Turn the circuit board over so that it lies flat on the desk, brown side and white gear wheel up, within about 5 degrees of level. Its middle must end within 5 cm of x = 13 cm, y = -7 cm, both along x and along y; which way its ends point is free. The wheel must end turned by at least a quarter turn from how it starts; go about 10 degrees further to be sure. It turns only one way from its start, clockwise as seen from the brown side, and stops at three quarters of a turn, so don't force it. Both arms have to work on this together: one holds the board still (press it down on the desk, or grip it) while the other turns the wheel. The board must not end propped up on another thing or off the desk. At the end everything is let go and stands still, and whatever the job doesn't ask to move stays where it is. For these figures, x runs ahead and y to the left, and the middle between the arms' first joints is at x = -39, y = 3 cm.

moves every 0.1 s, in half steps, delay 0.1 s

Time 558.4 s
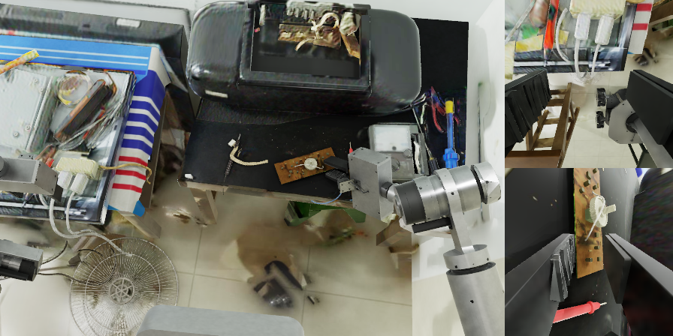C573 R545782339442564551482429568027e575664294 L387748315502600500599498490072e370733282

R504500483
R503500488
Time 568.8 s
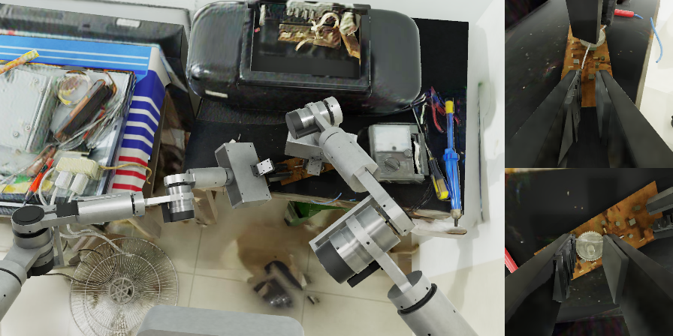C573 R535781341500600499402500521024e544666282 L518784337576560524530500405013e396723293

R500500500500500500494
R498498500500500500494
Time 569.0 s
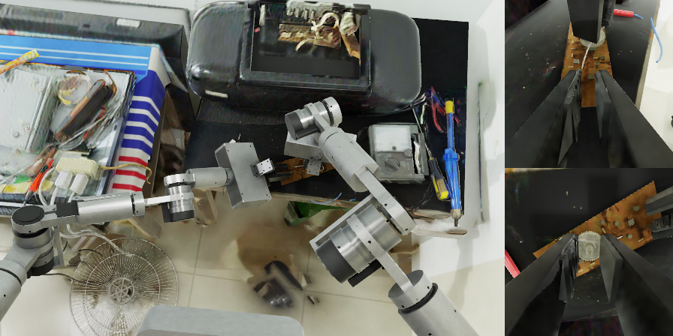C573 R535781341500600500402500520019e545665282 L518784337576560524530500405013e396723293

R500500500500500500494
R502502498500500500494
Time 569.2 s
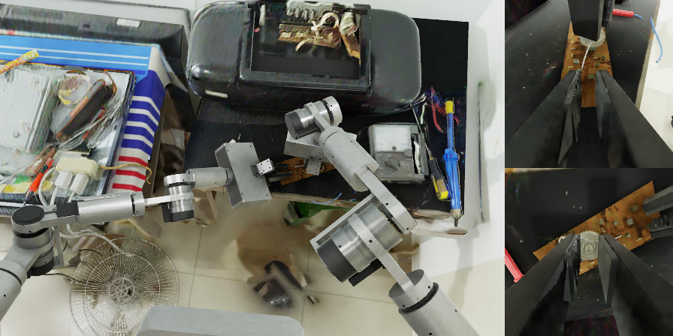C573 R534781341500600500402500520016e545665282 L518784337576560524530500405013e396723293

R500500500500500500495
R500500500500500500495
